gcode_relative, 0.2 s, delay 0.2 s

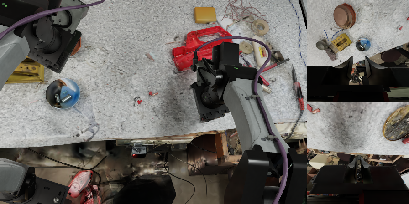R 315 -156 58, 12 9 -99, 50 -86 -2, 10. L 285 243 177, 35 2 -94, -19 -98 -9, 40. Camera -2 -3 843, 37 -1 -93, 28 -95 13

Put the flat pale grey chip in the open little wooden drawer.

T1 G91 G1 X-3.6 Y-27.7 Z-0.7 A1.0 B-2.0 C-0.3 S6.7
T2 G91 G1 X0.0 Y0.0 Z0.0 A0.0 B0.0 C0.0 S40.0
